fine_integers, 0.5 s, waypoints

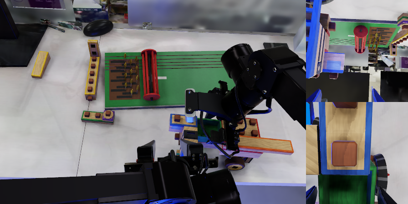R 316 -137 143, 0 28 -96, 100 0 0, 64. L 244 -32 192, 83 6 -55, -12 99 -7, 53. Camera -10 8 700, 57 0 -82, 7 -100 5
31589,-13684,14317,-20663,-20708,-2911,6407,24354,-3244,19234,-1672,21451,-53,5284

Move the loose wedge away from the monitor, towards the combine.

31561,-15696,22319,-20694,-20756,-3110,6510,29673,11301,21809,-7260,21767,-1345,5376
